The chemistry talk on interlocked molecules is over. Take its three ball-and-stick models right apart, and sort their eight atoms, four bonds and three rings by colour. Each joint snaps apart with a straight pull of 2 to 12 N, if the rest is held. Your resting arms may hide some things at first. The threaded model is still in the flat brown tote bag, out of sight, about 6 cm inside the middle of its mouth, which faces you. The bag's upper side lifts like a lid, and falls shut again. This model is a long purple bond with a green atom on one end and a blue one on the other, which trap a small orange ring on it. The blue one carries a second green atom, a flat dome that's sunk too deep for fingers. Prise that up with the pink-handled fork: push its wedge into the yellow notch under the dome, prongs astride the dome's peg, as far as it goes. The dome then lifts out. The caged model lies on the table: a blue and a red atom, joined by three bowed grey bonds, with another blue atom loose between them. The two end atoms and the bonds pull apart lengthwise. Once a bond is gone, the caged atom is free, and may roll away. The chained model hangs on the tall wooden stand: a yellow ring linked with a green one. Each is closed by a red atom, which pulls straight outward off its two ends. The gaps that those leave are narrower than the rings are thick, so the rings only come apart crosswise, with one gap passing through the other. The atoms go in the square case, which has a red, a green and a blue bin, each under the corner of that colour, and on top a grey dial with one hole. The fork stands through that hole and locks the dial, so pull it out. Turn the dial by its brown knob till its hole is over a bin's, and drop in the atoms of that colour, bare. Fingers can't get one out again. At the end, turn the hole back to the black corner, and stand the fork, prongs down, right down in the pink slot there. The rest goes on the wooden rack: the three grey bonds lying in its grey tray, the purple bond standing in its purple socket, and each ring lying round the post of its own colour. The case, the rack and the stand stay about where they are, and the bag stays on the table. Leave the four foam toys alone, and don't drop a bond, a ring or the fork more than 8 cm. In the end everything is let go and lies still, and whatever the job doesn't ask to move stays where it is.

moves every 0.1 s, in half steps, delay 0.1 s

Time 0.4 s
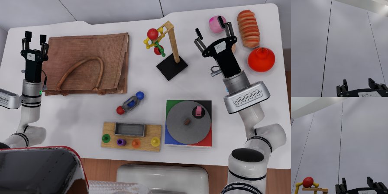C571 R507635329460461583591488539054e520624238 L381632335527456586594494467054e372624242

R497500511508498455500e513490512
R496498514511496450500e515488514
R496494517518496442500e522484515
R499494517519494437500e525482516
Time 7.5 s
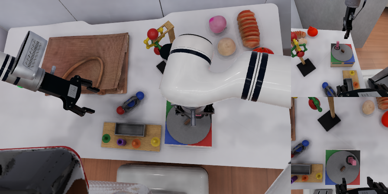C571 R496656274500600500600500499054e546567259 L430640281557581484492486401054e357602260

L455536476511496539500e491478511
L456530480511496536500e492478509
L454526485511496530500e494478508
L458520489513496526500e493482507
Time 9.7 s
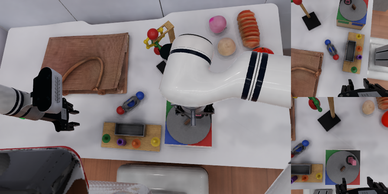C571 R496656274500600500600500499054e545567259 L410652273515599501519499402028e353594262

L487514512497460497500e474498480
L484512515497460497500
L486514515497462497500
L486514515497460497500
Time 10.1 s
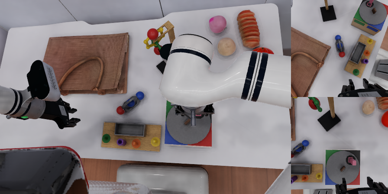C571 R496656274500600500600500499054e545567259 L408655275516599504543497410026e349595259

L486514515497460494500
L488514513497460494500
L488514513496460496500
L489514515496462496500
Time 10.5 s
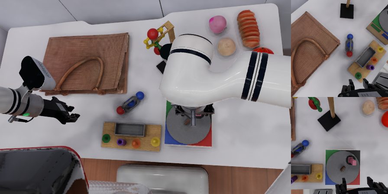C571 R496656274500600500600500499054e545567259 L405658279517598507569493428026e347598254

L488514513497460497500
L488514513497460497500
L489514512499462496500
L488514513497460494500
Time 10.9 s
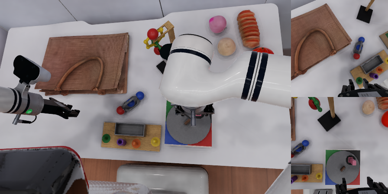C571 R496656274500600500600500499054e545567259 L403661281517598510587490451026e346601251

L488514513497460494500
L488514513496460496500
L488514513497460497500
L488514513497460497500
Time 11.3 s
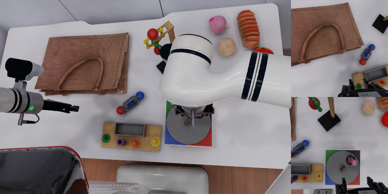C571 R496656274500600500600500499054e545567259 L400663284516598513597487478026e346605247

L488514513497462497500
L488514513496460496500
L487514512496460496500
L487514512497460497500
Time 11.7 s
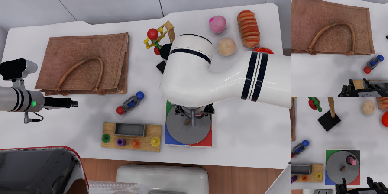C571 R496656274500600500600500499054e545567259 L398666287515598516599485503026e347607245

L487514512497460497500
L488514513497460494500
L487516512496462496500
L487516512497460497500
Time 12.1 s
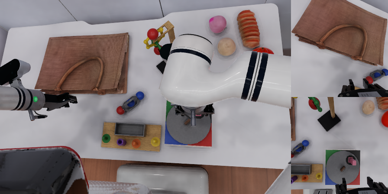C571 R496656274500600500600500499054e545567259 L395669289512598518592482535026e349611243

L488514513497460497500
L487514512496460496500
L487514512496460496500
L488516511497462497500
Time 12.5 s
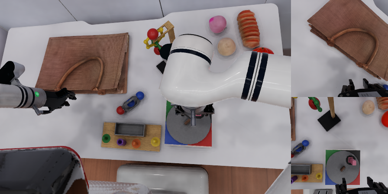C571 R496656274500600500600500499054e545567259 L393671292509598519578481560026e352614242

L489516512497462497500
L487514512496460496500
L487514512496460496500
L489514512497462497500
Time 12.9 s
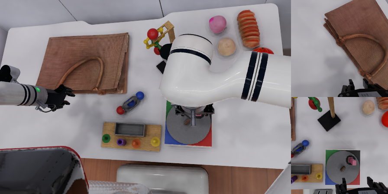C571 R496656274500600500600500499054e545567259 L390674295506598519557481580026e355617241

L489514512497462497500
L489514512499460496500
L489514512497464497500
L492512509497470497500
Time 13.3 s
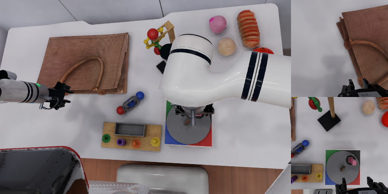C571 R496656274500600500600500499054e545567259 L387677297503598519532481593026e359619241

L492508509497476497500
L493508507497476497500
L491508508499474499500
L494510508499474499500
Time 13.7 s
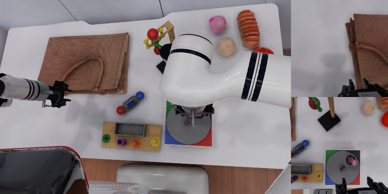C571 R496656274500600500600500499054e545567259 L386679299501598518513482598026e361620242

L497506505499484499500
hold
hold
hold
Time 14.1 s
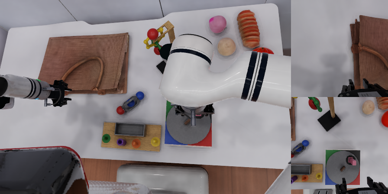C571 R496656274500600500600500499054e546567259 L385680300500598517504483598026e363620243

hold
R500500500500502500500e503500497
R496502501500504503500e503504497
R493506504501508504500e501508499
R487510506501514504500e501512499
R483512508503516506500e499514501
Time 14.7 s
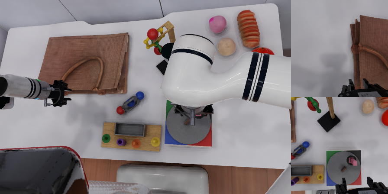C571 R495657275499600500600501495054e546568259 L385680300500599517504483598026e363620243

R477514510502518509500e500518500
R474516510501522510500e500522500
R470518511501528510500e497526500
R467520514502530511500e497530500
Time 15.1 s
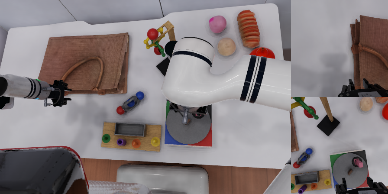C571 R491660277494600502598507480054e546572259 L385680300500599517504483598026e363620243

R462522515501532513500e499532499
R461522516499536514500e497534497
R458522519499538517500e496538496
R455524519499542517500e497540494
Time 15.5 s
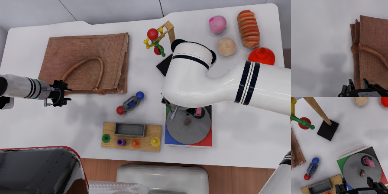C571 R484664280486599505589515457054e545578259 L385680300500599517504483598026e363620243

R455524519498544518500e496542493
R452524519496546520500e495544491
R451524520495548521500e494544490
R449522518493548522500e492546488
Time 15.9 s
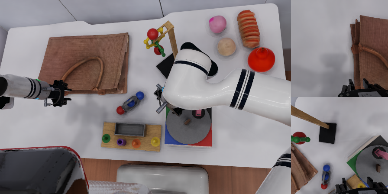C571 R475668284476596510567524430054e544586257 L385680300500599517504483598026e363620243

R449520521492552524500e491548484
R451522523490554525500e490548482
R449520521490554525500e488548481
R452518521489554526500e487550479
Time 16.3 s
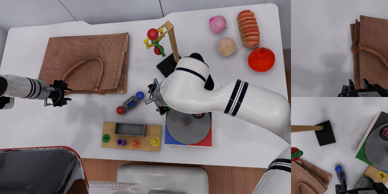C571 R465673289465592516531527409054e542595254 L385680300500599517504483598026e363620243

R451516523487554528500e484550476
R455516524484556527500e483548475
R453514523483556529500e482548473
R456512523483556529500e482546471
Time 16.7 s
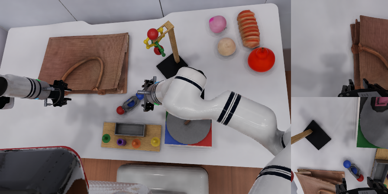C571 R456676294456587523487519403054e539605250 L385680300500599517504483598026e363620243

R458510522483556532500e481544469
R461508522481554533500e479542468
R466510522480554531500e478542466
R467508524480554531500e474540467
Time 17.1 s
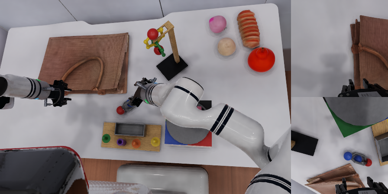C571 R448677299449580530451502413054e536612245 L385680300500599517504483598026e363620243

R468506521480552531500e474538467
R470504521478550533500e474534467
R473502521480548534500e472532466
R476502521480548534500e472530466
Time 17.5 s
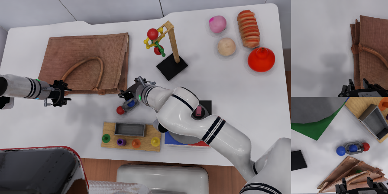C571 R442679303445574539425476439054e531620239 L385680300500599517504483598026e363620243

R479502519478546533500e471528467
R482500519480544531500e469526468
R483500517480542531500e469522468
R485500519481540530500e471520470
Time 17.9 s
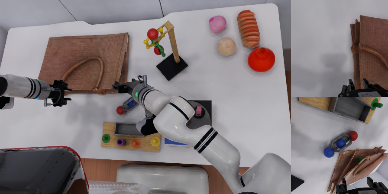C571 R438679308443567547418450472054e525625232 L385680300500599517504483598026e363620243

R486498518481538530500e471518470
R489498515484536530500e472516471
R491498514483534529500e473514473
R492500512484532527500e473512476
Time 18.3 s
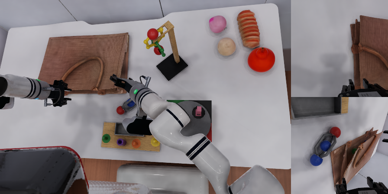C571 R435678312443561555430429505054e519629226 L385680300500599517504483598026e363620243

R492496512486530526500e474510477
R494498508487526522500e476508479
R495498510487524522500e476508482
R497498511489522521500e480506483
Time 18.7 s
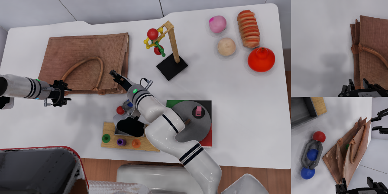C571 R434678313444557560444420524054e514631222 L385680300500599517504483598026e363620243

R497498508492518518500e482504486
R498498507492516515500e485504486
R500500506492514512500e488502489
R500498506495510510500e489502491
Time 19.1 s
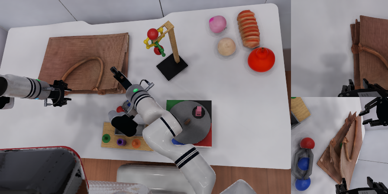C571 R433678315445554564461416537054e510632219 L385680300500599517504483598026e363620243

R500498503497508508500e493502493
R501500501497506505500e496500496
Re499500499
hold
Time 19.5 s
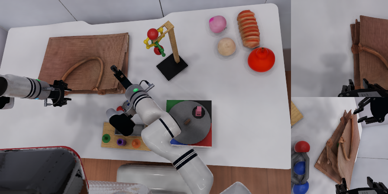C571 R433677316446553565466415541054e509632218 L385680300500599517504483598026e363620243

hold
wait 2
R500524500499490499500
R499546499499480499500
R501548504502480496500
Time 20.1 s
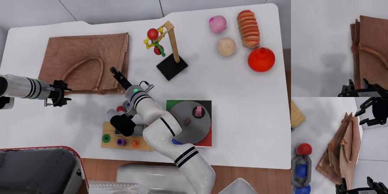C571 R432681315442554562465416540054e511631221 L385680300500599517504483598026e363620243

R495534510502484496500
R481516509501492499500
R477502510
R469496504e484498515
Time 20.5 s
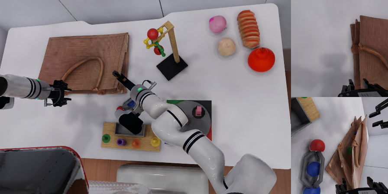C571 R430688316439555557460416537054e517628231 L385680300500599517504483598026e363620243

R467496502e483496517
R470496505503496497500
R470496503
R480472507499498501500
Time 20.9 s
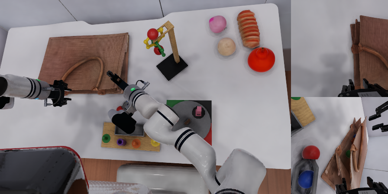C571 R424688316438555556459416537054e513627234 L385680300500599517504483598026e363620243

R492452512493500501500
R500438521493500501500
R503440521493498501500
R503442524493498501500
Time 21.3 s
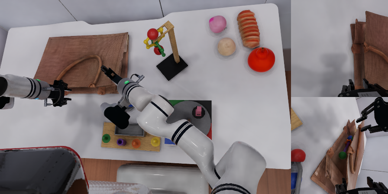C571 R423681318438557554460418541054e513626237 L385680300500599517504483598026e363620243

R504442529494500500500
R503444530494500500500e519454563 L500510518507500499500
R501444531493498501500e520444568 L502518536514500498500
R505442539496498498500 L499524541516500499500
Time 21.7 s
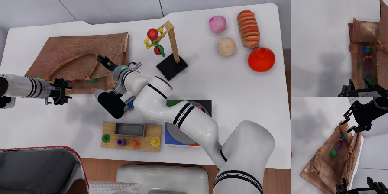C571 R423669322437560549461421547054e517619248 L386681303501598521504479598026e363621242

R505446541494500500500 L499524538516500499500
R503470524 L499514523510500499500
R503472524497500500500 L498514518508500500500
R502474523496500498500 L499514523510500502500
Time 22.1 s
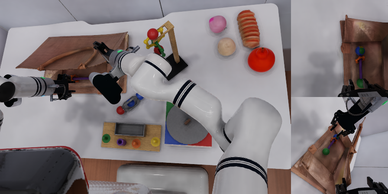C571 R424661328437562547461423550054e518611256 L386684309502595530503470595026e364622239

R501466528497500500500 L500514521508500500500e492498494
R500478518 L501510516e490496498
R501486510 L496508514506500500500
R500494503 L502508514507500499500
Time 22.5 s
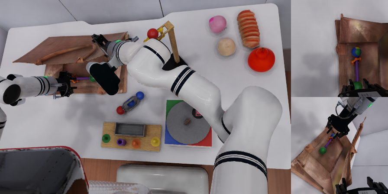C571 R424658332437563545461424552054e517607260 L386687314501594535503465594026e363622238

R500494503 L499508511
R500494503 L498508510504502502500
R500494503 L499506511504502502500
R499496501 L499506511506500500500
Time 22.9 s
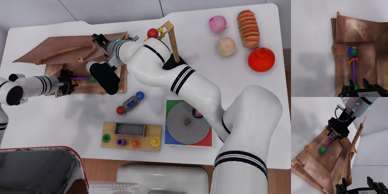C571 R424657332437564545461424552054e517607260 L386688316502592538504462592026e363623237

L498506510
L498506504e490496501
Le489494502
hold
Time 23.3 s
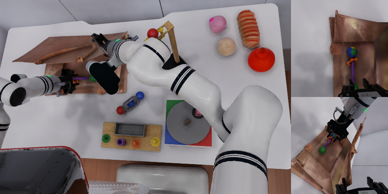C571 R424657332437563545461424552054e517607260 L386689318501591540503460591026e363623236

hold
L504500499
L504500499
hold
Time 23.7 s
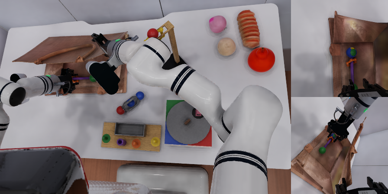C571 R424657332437563545461424552054e517607260 L386689318501591541504459591026e363623237

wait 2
L505528509501500501495
L510556520500500503495
L511552522
L507542526
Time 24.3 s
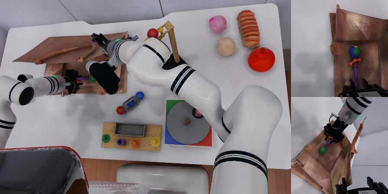C571 R424657332437563545461424552054e517607260 L387696320501592540503460592022e365623238

L501544526
L502532517
L504514510
L501502507503502503478e491494508
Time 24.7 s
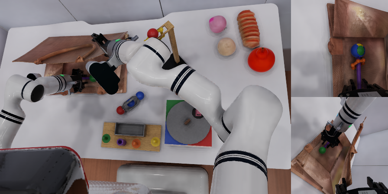C571 R424657332437563545461424552054e517607260 L387703323501592540503460592022e368623240

L497500503501500501478e490494506
L496496504501500501488
L500498503500500500492
L500498503500500500492
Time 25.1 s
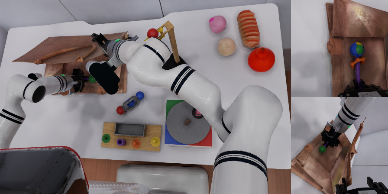C571 R424657332437563545461424552054e517607260 L387704324500592540504460591009e367622241

L500498503500500500492
L499474490
L500448476
L498440467
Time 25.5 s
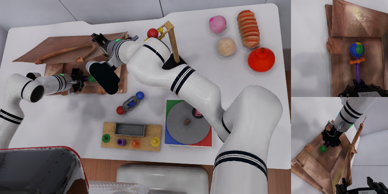C571 R424657332437563545461424552054e517607260 L388702323500592540504460591009e366622241

L494446460496500501492
L492448437486500499492
L490446420480498499492
L491462430482498500492
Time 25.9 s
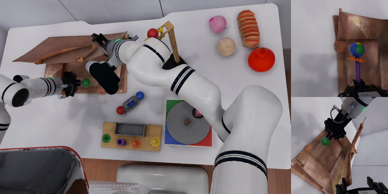C571 R424657332437563545461424552054e517607260 L388689315501593537505463593009e362622238

L496478453487500501492
L498486467490500501492
L498488477492500500492
L500490482494502500492
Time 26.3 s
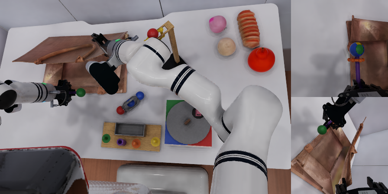C571 R424657332437563545461424552054e517607260 L387684302500597526504474597009e359620238

L501490486496502498492
L499492487
L496494487497500500492
L498494486496500501492
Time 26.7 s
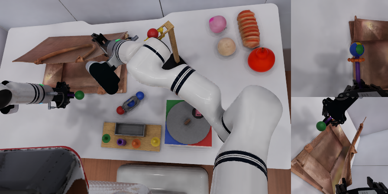C571 R424657332437563545461424552054e517607260 L387682300501597523504477597009e359620239

L499494487494498500492
L502494493
hold
hold
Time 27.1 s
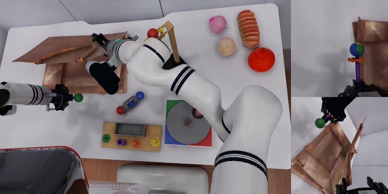C571 R424657332437563545461424552054e517607260 L386681297501598520503480598009e359620239

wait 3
R500522482504500499500
R498546462508500500500
R498556453507498499500
R499558460507500499500
